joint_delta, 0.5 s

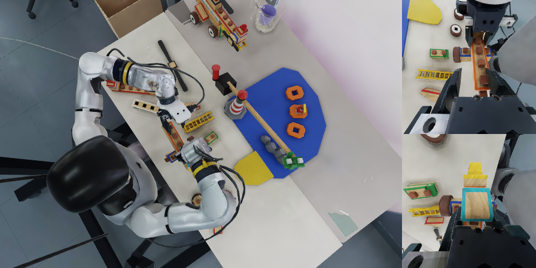R joints -116 -50 98 -22 -85 -60 -28, 178 -38 119, -23 19 -95, -97 6 24, 31. L joints -96 68 -79 -16 -71 44 -58, 209 37 165, -26 -60 -76, -96 8 27, 44. Camera 177 -135 900, 11 15 -98, 78 -63 0

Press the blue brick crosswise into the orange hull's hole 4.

R497506499509498500492469 L517572515455488463468501
